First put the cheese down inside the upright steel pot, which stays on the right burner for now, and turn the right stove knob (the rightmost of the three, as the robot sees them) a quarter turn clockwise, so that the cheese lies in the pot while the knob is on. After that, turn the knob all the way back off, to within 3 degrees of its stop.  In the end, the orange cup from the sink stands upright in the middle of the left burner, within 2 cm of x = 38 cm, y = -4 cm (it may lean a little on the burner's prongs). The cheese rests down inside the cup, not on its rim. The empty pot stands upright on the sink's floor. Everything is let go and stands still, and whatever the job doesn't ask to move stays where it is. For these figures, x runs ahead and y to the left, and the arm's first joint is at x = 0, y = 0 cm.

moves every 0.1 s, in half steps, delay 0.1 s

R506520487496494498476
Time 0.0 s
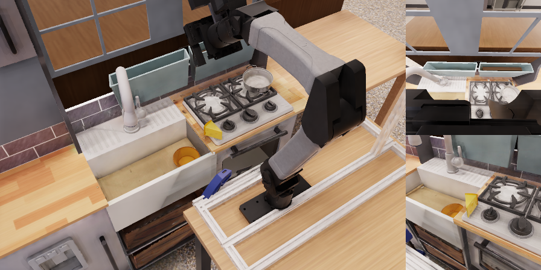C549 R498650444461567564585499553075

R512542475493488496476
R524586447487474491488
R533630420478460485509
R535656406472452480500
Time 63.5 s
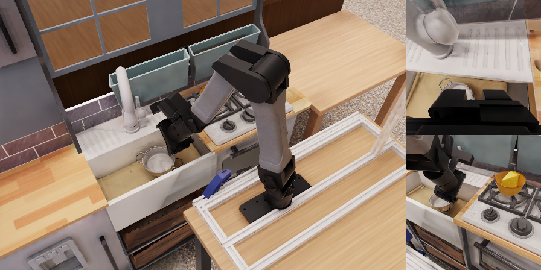C549 R471725422455582537578515561005

R512518493
R513516491
R516518490
R519520489
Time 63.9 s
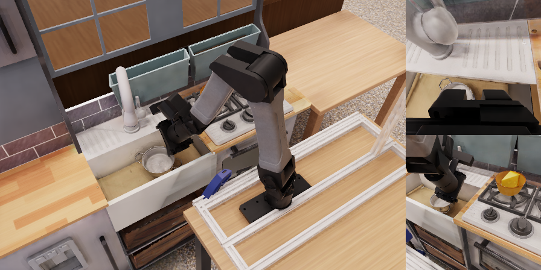C549 R470725423454580538578516561005

R516518490
R512512493
R505506498
R503504499
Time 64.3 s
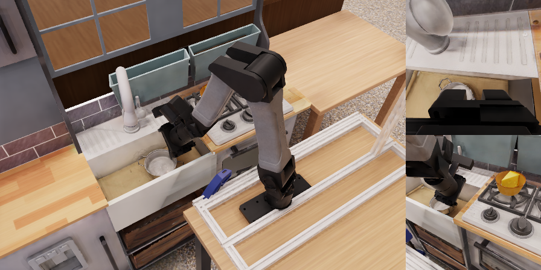C549 R472726421455581537578516560005

R503504499
R503504499
R504502500
R503502499
R503502499
R503502499
R503502499
R503502499
R503502499
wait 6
R503502499501500498516
R503500499500500500516
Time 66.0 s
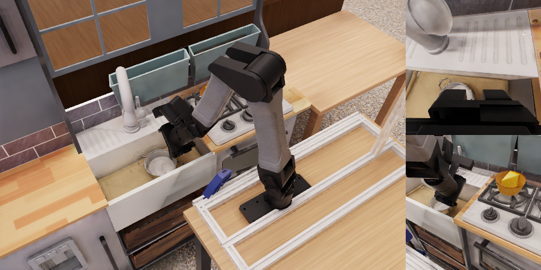C549 R472727421455581537579516560006

R506476496500500500515
R507448495
R512410495502500501500
R509378495504502502500
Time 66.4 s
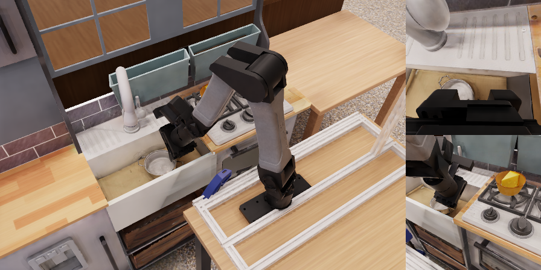C549 R474724420457583536579515559020

R516348495507504499500
R521332490508506493500
R531322477508510488500
R545326462508512484500
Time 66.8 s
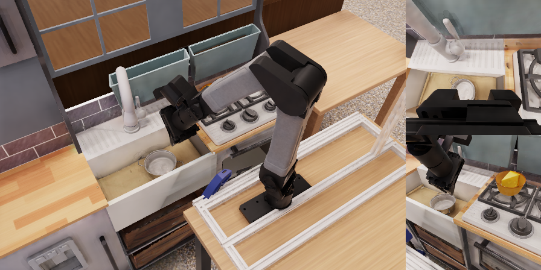C549 R475703420458581541580512559020

R562360446503514479500
R573392438502516479500
R569428445501514480530
R559446458501514485530
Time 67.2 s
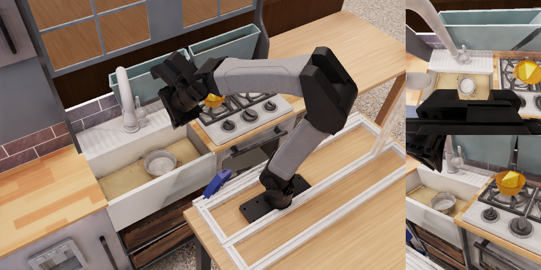C549 R480682414465581546583504556026

R537460478502512492517
R518464491503508499500
R505466498504506506500
R496466500505504509500
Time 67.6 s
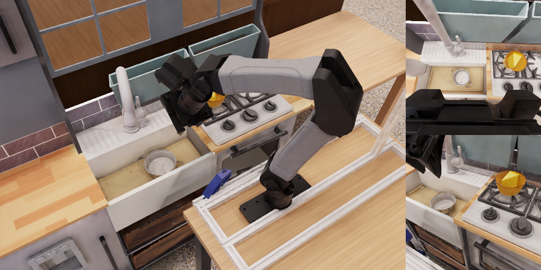C549 R487680409475585547585496552050

R491464500504502511500
R488464501505500513500
R488468501503500513500
R493478501503500508500
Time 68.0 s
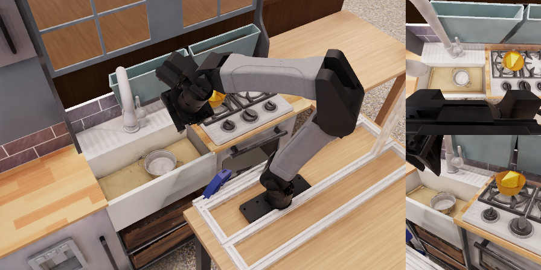C549 R486678410474584548586497552050

R494492499
hold
R501504498
R503504499
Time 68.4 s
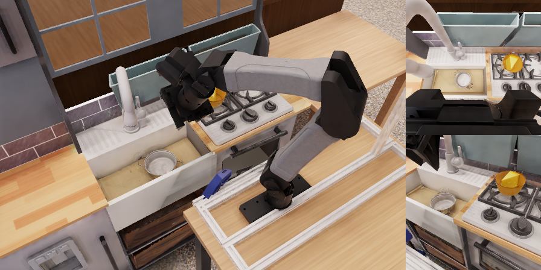C549 R485675410471582549586499552050

R503504499
R503504499
hold
hold
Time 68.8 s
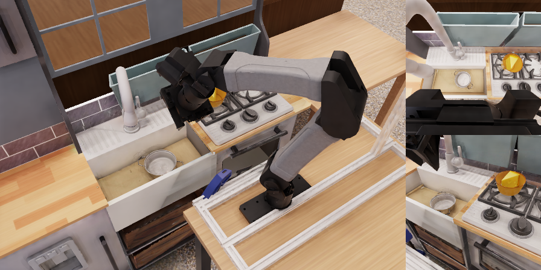C549 R485675410471582549586499552050

hold
hold
hold
hold
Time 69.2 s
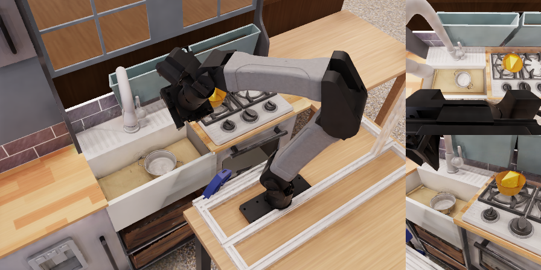C549 R485675410471582549586499552050

hold
hold
hold
hold
